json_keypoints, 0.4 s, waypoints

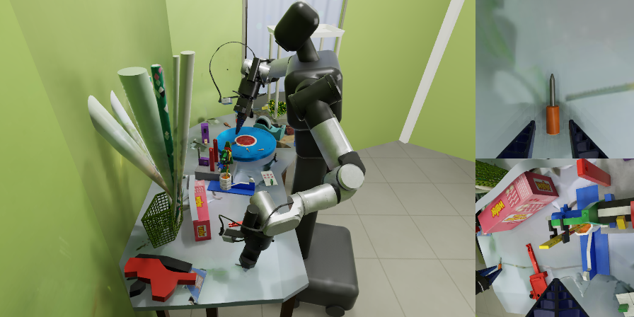R 283 50 272, 25 53 -81, -6 -83 -56, 0. L 148 527 20, 25 -5 -97, -19 -98 0, 33. Camera 58 1124 886, 17 -81 -57, -98 -20 0
{"right": {"points": [253.5, -13.4, 369.2, 283.9, 58.2, 277.3, 282.6, 41.7, 266.2]}, "left": {"points": [118.1, 532.5, 135.7, 142.6, 500.6, 19.6, 152.8, 552.5, 19.5]}}

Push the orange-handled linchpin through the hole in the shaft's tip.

{"right": {"points": [253.3, -13.2, 369.4, 283.7, 58.4, 277.4, 282.4, 41.8, 266.3]}, "left": {"points": [118.1, 532.1, 132.2, 142.5, 499.9, 16.1, 153.0, 552.4, 16.1]}}
